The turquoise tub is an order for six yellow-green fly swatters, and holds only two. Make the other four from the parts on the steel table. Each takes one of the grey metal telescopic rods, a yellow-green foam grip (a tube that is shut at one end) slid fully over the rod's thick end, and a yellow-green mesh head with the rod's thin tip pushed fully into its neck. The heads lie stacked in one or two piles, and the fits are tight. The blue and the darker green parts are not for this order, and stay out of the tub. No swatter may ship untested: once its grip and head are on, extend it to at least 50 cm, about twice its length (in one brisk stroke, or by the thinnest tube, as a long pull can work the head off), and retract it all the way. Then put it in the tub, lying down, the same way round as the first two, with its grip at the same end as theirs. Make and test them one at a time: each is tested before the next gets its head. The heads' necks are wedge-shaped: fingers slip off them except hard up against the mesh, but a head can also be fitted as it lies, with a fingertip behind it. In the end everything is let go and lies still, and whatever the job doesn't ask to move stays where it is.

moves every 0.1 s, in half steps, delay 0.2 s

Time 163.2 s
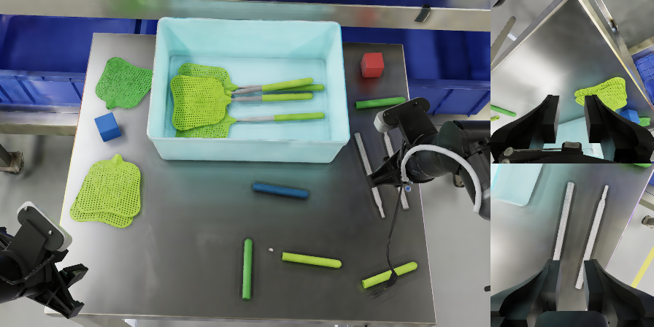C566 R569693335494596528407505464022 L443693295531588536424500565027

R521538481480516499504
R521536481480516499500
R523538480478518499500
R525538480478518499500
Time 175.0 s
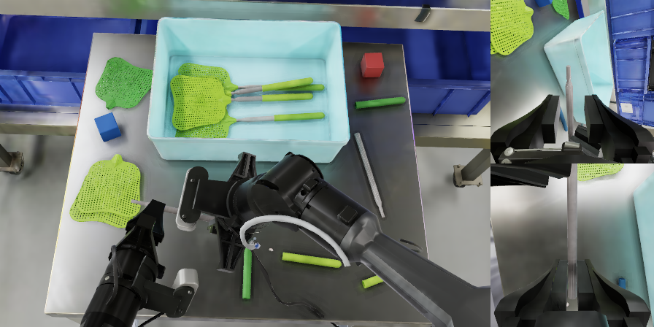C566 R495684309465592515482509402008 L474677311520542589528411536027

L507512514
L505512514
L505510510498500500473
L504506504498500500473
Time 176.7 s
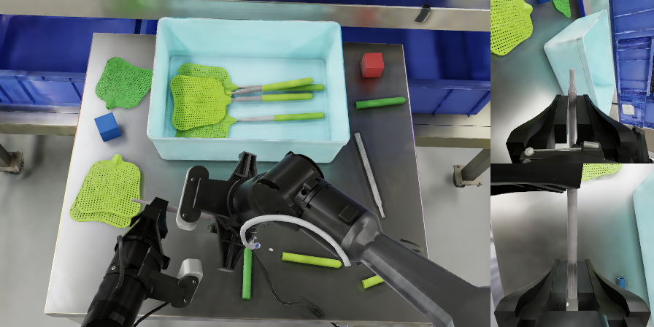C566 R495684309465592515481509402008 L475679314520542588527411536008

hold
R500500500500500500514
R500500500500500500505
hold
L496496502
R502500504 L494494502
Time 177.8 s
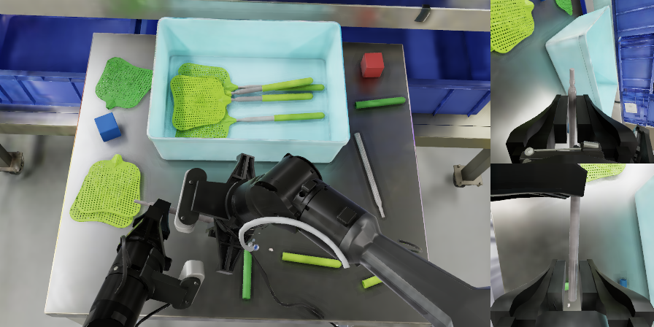C566 R494684308464592515482509402016 L476680314521543588529412537008

L496496502
L496496500
L498496500
R524486496
R545472491
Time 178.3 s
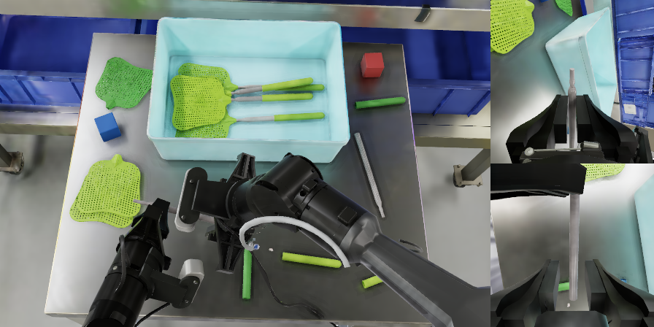C566 R494684309464592515482509402025 L475680314520543588528411537008

R571488483498498498500
R583512478496498494500
R587534476493496492500
R557530482494496494500
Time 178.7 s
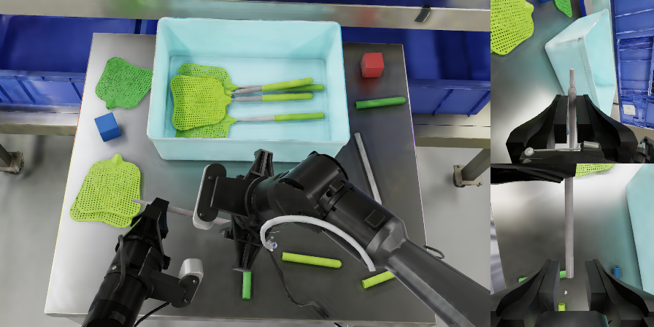C566 R501680308464592516481510402025 L475680314520543588528411537008

R551536485493496492500
R555546482491496491500
R567558481489498489500
R549546485491498493500
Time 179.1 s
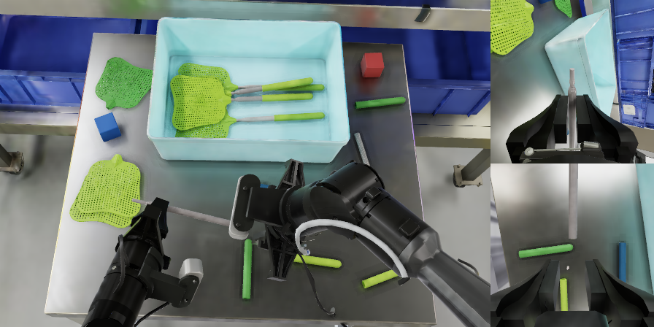C566 R512684306467593513482508402025 L475680314520543588528411537008

R549546485491496493500
R551548483491496491500
R555552482489496491500
R549548481489498491500
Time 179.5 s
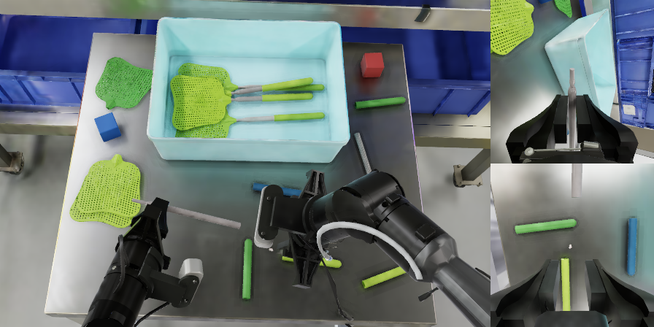C566 R522690304471595510483506402025 L475680314520543588528411537008

R535536484491498493500
R527532484492498495500
R525532486492498495500
R525532484492498495500
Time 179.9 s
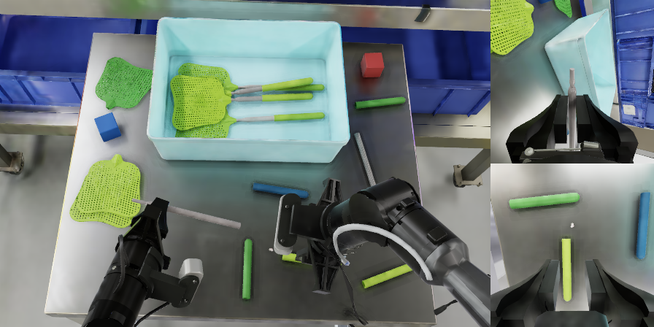C566 R529695302474596508484504401025 L475680314520543588528411537008

R523530484490498495500
R521528485490498495500
R519526483490498495500
R519528481490498495500
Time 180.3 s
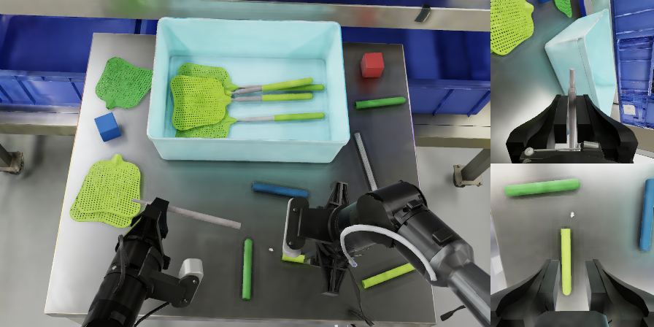C566 R532697302475597508485504401025 L475680314520543588528411537008

R519528481490498495500
R513524483492498495500
R509520485492498495500
R507518485492498497500
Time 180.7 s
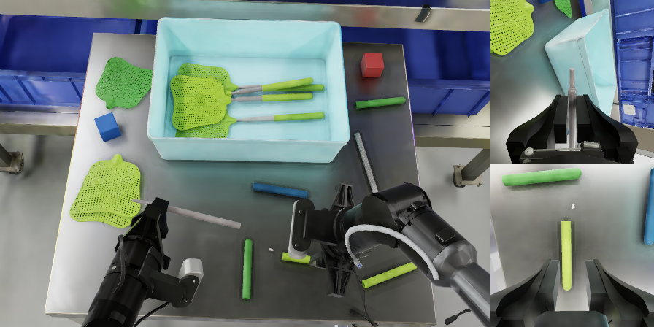C566 R534699302476597507485503401025 L475680314520543588528411537008

R507518485492498497500
R507518485492498497500
R505518486492498497500
R505516486492498497500
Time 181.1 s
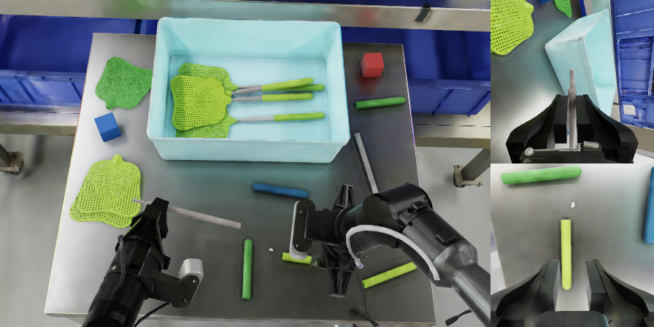C566 R535699301476597506485503401025 L475680314520543588528411537008

R503512490492498497500
R501510492494500498500
R502506494
R500502496
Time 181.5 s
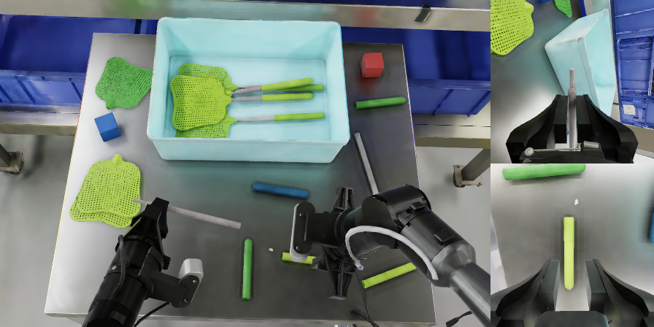C566 R535701301477597505486502401025 L475680314520543588528411537008

R500502496
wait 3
R502514498
R502524498
R500526500500498498500
R498524506
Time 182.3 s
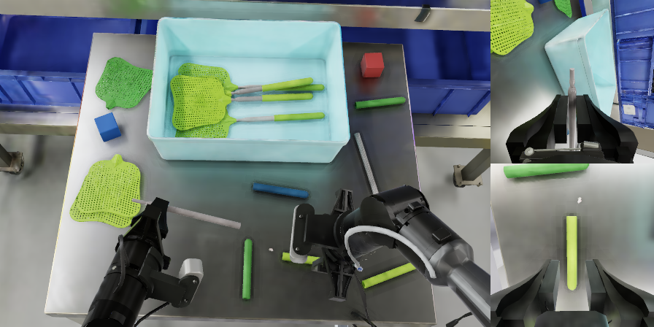C566 R535702299478597503485499401025 L475680314520543588528411537008

R497520510
R497516508
R495516508
R495516508
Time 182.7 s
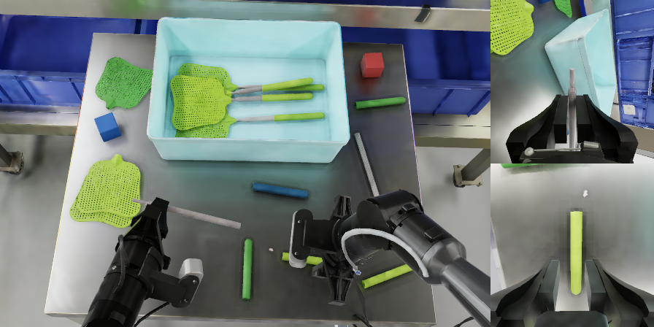C566 R536706299479598501486498401025 L475680314520543588528411537008

R495516508
R496510506
R496504506
R496500506
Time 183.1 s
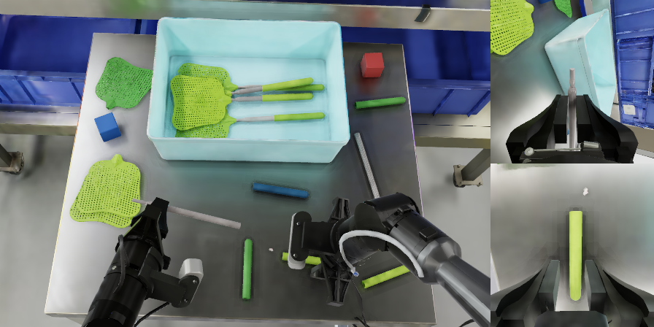C566 R536709299479598501486498401025 L475680314520543588528411537008

R496500506
R496500506
R496500506
R496500506
R496500506
R496500506
R498498504
R498498502502500500482
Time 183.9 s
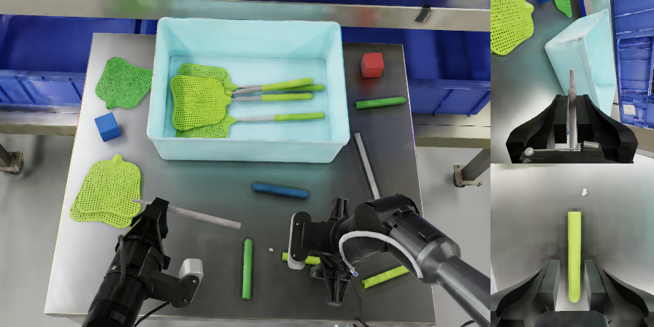C566 R536709300478598502486499401025 L475680314520543588528411537008

R498498500500500500482
R500498500500500500491
hold
hold
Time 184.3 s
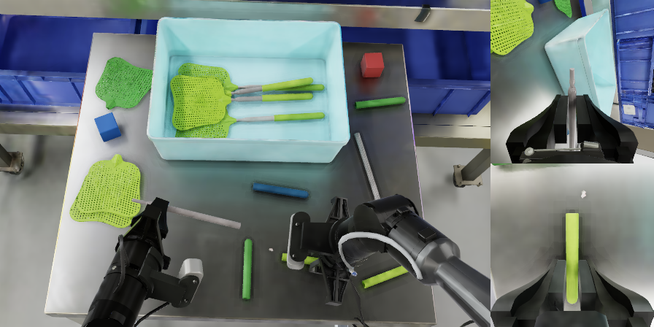C566 R535709300478598503486500401012 L475680314520543588528411537008

hold
R500500500500500500504
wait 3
R496472502500500502500 L498500500
R492444503500500504500 L498498500500502502493
R470428508499502514500 L496498498
R458430509497502522500 L498498498
R453442509496502524500
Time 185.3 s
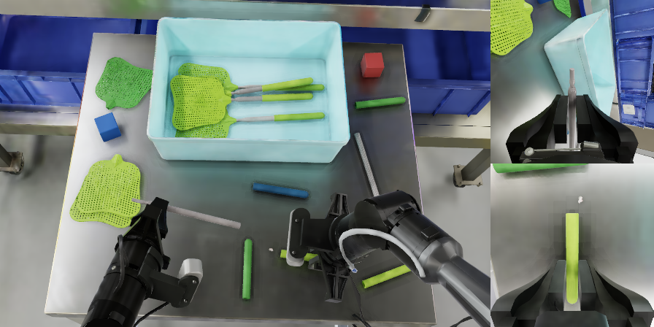C566 R534705301477597503487500401012 L475679314520542588528411536008

R457450509496502524500 L498502498
R462458507497500520500 L498502498
R468466504497500518500 L498504498
R474474504497500514500 L498504498
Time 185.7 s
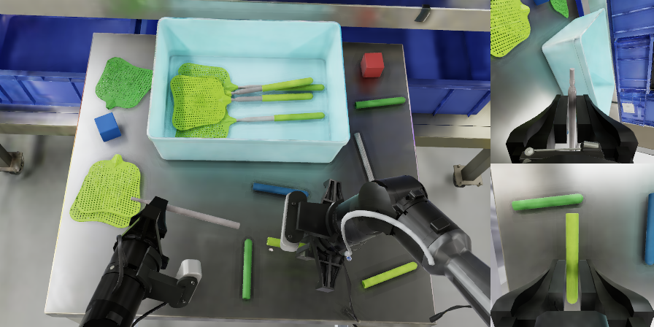C566 R528697303466594503485497401012 L475678314521542588529411535008

R478476503497500512500 L500504498
R480480503497500510500 L500506496498500500493
R480480503497500510500 L500504498
R480480501497500510500
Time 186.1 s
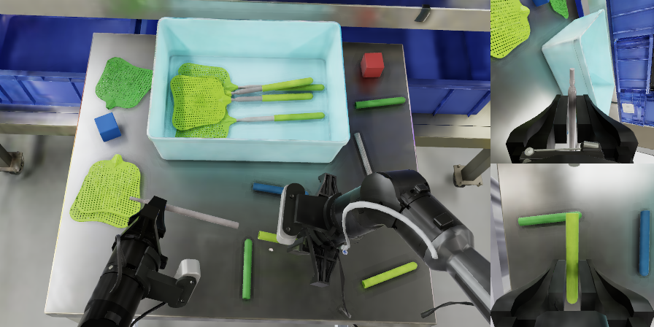C566 R524694304460592502486496401012 L475678314520542588529411535008

R480480501497502512500
R484484501497502510500
R488488501497500508500
R490490501
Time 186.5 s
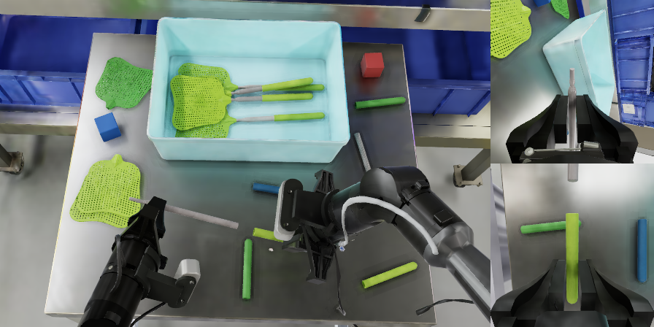C566 R522692304457590502485495401012 L474678314520542588529411536008

R492490499
R494490498
R494490498
R494492498
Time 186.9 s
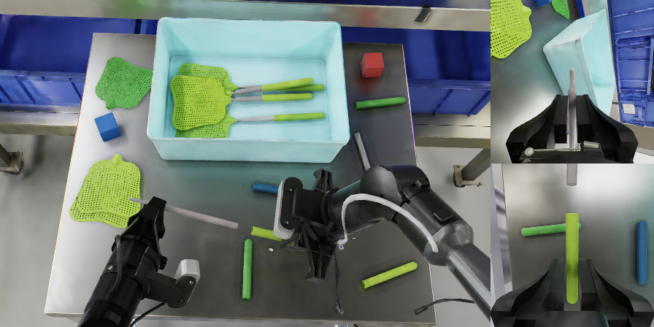C566 R522692304456590501486494401012 L474679314520542588529411536008

R496496498
hold
hold
hold
